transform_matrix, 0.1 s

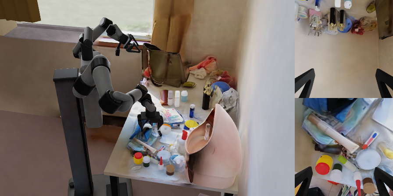R 289 -187 157, -5 -1 -100, 100 -3 -5, 89. L 275 253 434, 80 0 -61, -1 100 -2, 89. Camera 97 -1530 1287, 11 82 -56, 99 -13 0
right matrix: 0.030 0.998 -0.053 0.289 0.999 -0.031 -0.010 -0.187 -0.011 -0.053 -0.999 0.157; gripper: 0.089
left matrix: -0.606 -0.012 0.796 0.275 -0.023 1.000 -0.002 0.253 -0.795 -0.020 -0.606 0.434; gripper: 0.089

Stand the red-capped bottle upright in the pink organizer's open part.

right matrix: 0.045 0.998 -0.047 0.289 0.999 -0.045 0.007 -0.191 0.005 -0.047 -0.999 0.157
left matrix: -0.606 -0.012 0.795 0.276 -0.035 0.999 -0.012 0.254 -0.795 -0.035 -0.606 0.431
